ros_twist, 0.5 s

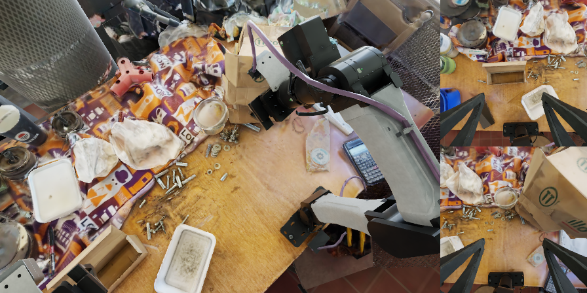R 284 -279 305, 47 -2 -88, -2 -100 1, 90. L 272 266 306, 46 -2 -89, -2 -100 2, 90. Camera 146 3 794, 25 -24 -94, -69 -72 0

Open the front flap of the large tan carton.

right_twist: {linear: {x: 0.044, y: -0.022, z: -0.079}, angular: {x: -0.17, y: -0.51, z: -0.34}}
right_gripper: {position: 0.059}
left_twist: {linear: {x: 0.000, y: 0.000, z: 0.000}, angular: {x: 0.00, y: 0.00, z: 0.00}}
left_gripper: {position: 0.090}
